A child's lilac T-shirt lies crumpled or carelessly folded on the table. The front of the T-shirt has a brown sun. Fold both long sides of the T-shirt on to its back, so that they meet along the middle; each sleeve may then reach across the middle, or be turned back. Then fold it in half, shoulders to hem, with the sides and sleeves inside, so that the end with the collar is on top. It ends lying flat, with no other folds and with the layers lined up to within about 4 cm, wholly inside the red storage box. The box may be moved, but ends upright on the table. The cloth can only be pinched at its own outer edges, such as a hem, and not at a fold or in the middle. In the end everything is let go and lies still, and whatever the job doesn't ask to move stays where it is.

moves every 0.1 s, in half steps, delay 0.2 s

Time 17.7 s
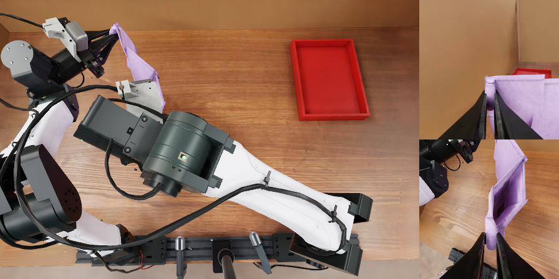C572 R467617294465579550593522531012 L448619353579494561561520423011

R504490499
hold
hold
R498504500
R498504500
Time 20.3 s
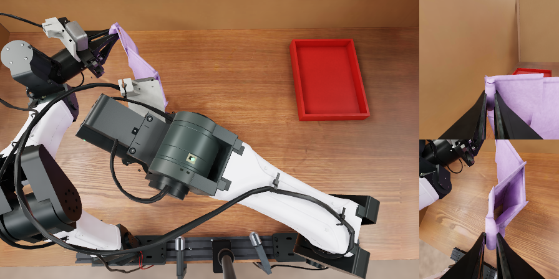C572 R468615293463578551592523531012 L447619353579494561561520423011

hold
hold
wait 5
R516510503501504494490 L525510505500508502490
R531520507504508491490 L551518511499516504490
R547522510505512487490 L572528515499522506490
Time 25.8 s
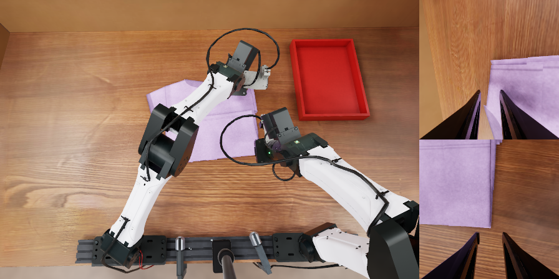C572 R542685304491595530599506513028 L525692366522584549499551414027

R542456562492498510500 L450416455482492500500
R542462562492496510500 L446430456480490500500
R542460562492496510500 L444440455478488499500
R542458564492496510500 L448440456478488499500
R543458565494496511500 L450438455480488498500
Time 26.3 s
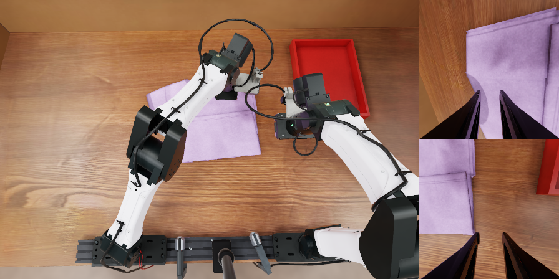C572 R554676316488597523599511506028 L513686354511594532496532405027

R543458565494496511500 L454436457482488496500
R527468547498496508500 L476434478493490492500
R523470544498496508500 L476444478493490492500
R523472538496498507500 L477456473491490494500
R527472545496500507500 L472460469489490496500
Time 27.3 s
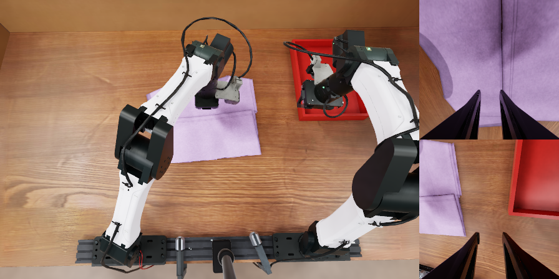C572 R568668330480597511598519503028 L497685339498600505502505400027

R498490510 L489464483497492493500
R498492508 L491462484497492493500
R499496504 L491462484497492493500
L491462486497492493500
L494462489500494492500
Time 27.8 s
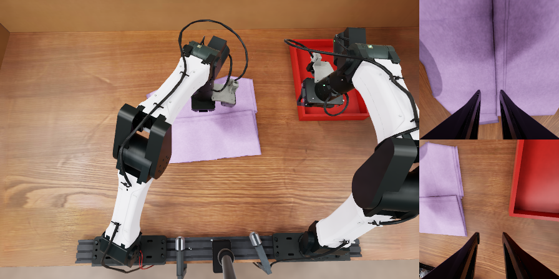C572 R567667331479597512598520504028 L494686336496600499504500400027

L499462494504494493500
L503460497504494491500
L504460499506494491500
L504458499506494491500
L504458499506494491500
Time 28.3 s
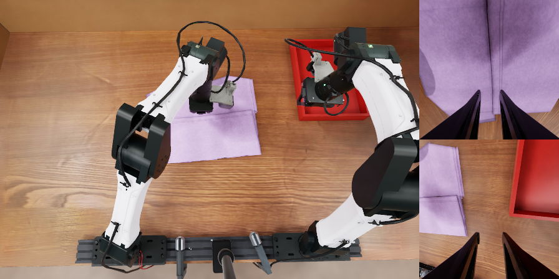C572 R567667331479597512598520504028 L492686335495600497504497400027

L504464501506496493500
L502480498501496494500
L500496498
L498504498
hold
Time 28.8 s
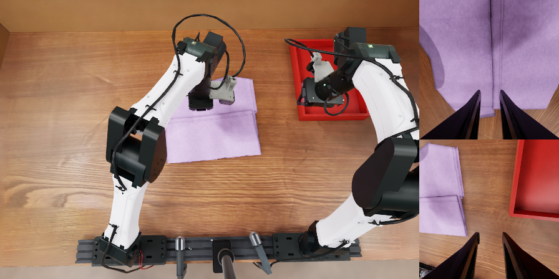C572 R567667331479597512598520504028 L493680335500600500507500400027

hold
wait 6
L495520497
L488538491500498500500
L479552483500496502500
L478540481
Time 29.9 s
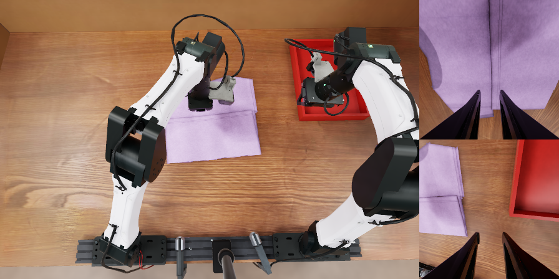C572 R567667331479597512598520504028 L493682335500600499507499400027

L484516488504496499500
L493504496506496499500
L496502501506498499500
L498506502
L498508502
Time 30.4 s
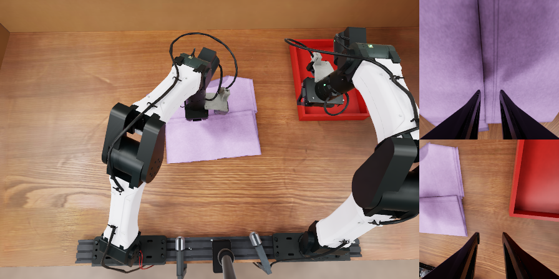C572 R567667331479597512598520504028 L489692332499600497510497401027

L498504502
L498506502
L498510500
L498516500
L497512497
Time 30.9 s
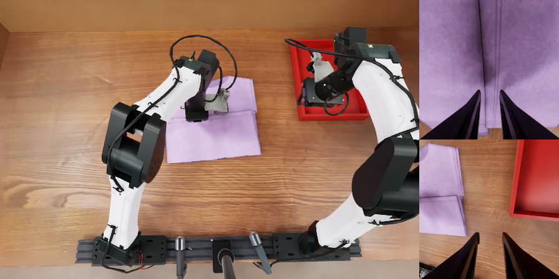C572 R567667331479597512598520504028 L490694332499600498510498400027

L497508497
L496506499
L496504499
L496504499
L498504500
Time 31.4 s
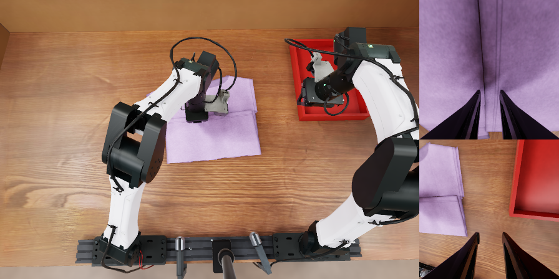C572 R567667331479597512598520504028 L490695332499600498510498400027

L496502499
L496502499
hold
hold
hold
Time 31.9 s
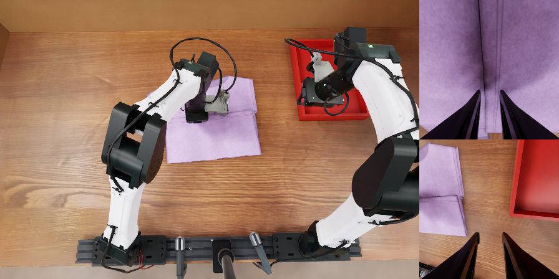C572 R567667331479597512598520504028 L490695332500600499510499400027

hold
hold
L498502500500500500473
L498502500500500500473
L498504498498500500489
L500502498498500500489
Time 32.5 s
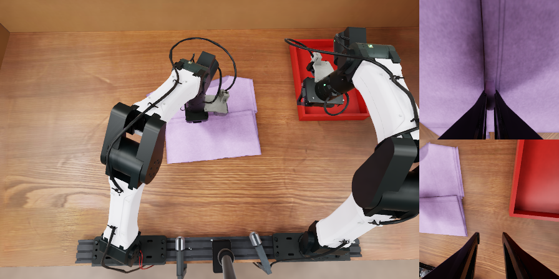C572 R567667331479597512598520504028 L489695332499600500510500400011

L500502498498500500489
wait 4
L503472497504500501490
L504442493506500499490
L504436493508500500490
L508412491515500499490
L509398488516500499490
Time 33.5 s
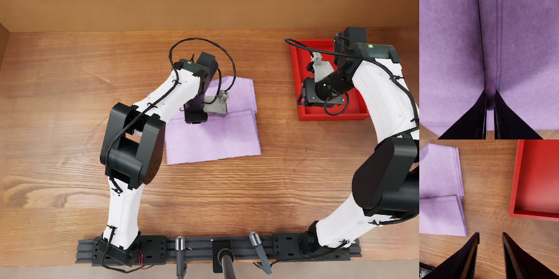C572 R567667331479597512598520504028 L489694331499600499510499401011

L509392479516502501490
L513396468518502500490
L515400460518502500490
L512408453516500501490
L511418447516500501490
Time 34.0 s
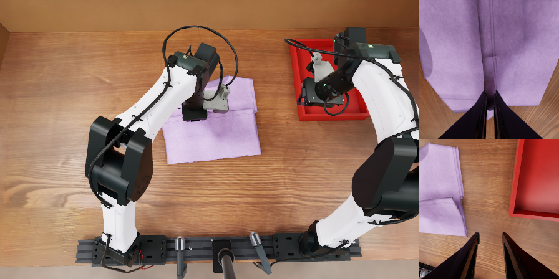C572 R567667331479597512598520504028 L489678327499600505511506401011

L510426443516500501490
L510434435518500502490
L511438431518500502490
L510446426520498502490
L510454426522498503490
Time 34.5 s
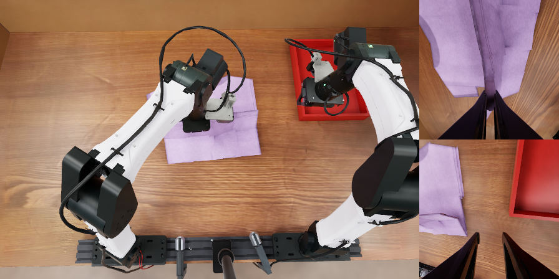C572 R567667331479597512598520504028 L491665316498599513510513401011

L508464424522496503490
L510470426524496501490
L509480428527496500490
L507486428529494500490
L507496428529494500490
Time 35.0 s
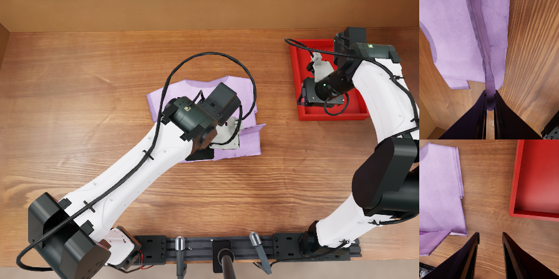C572 R567667331479597512598520504028 L493660299497597523507523403011

L506500432529492500490
L506508436529492500490
L505514438529490500490
L504522442527490498490
L503528447528490496490
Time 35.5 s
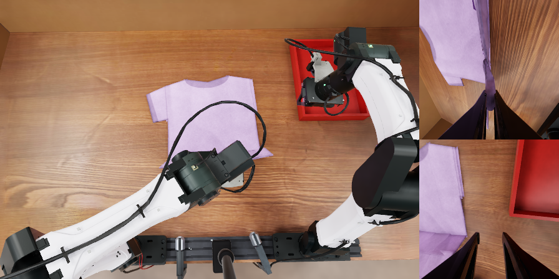C572 R567667331479597512598520504028 L495663281495593536505536407011

L504532452528490496490
L506536454528490496490
L505518475522490494517
L501502494515490495517
L503492507511492494513
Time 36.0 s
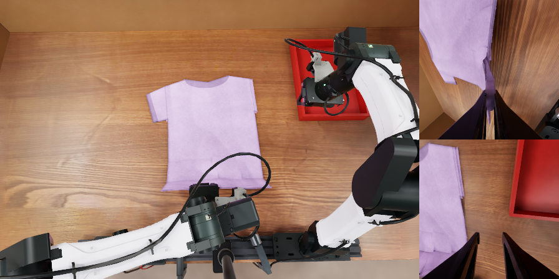C572 R567667331479597512598520504028 L496672268494587548504548413014

L503494505509498496500
L503494503509500498500
L503494503506500499500
L490468508505498497500
L477446511503496497500
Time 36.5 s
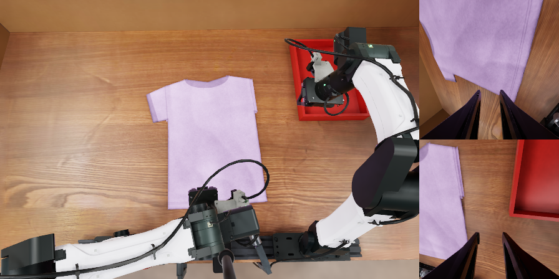C572 R567667331479597512598520504028 L496672268493586551508551415027

L464444525500484490500
L460452543500472482500
L454470552496464479500
L449484548492464478500
L446494544490464479500
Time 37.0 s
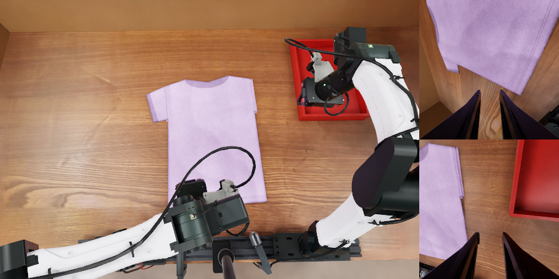C572 R567667331479597512598520504028 L488666273490585551520552417027

L445502539490466479500
L445508537488468481500
L445508537488468481500
L447508538488470481500
L447510538488470479500
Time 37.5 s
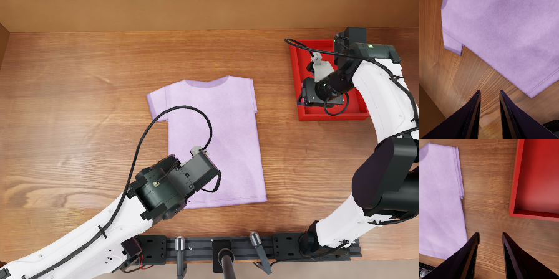C572 R567667331479597512598520504028 L474665284486588545552545428027

L449508538488470479500
L451508539488470479500
R480512498503498497500 L454508541489470477500
R460526494504498493500 L457502548491470476500
R446540484503498488500 L459492557495470474500
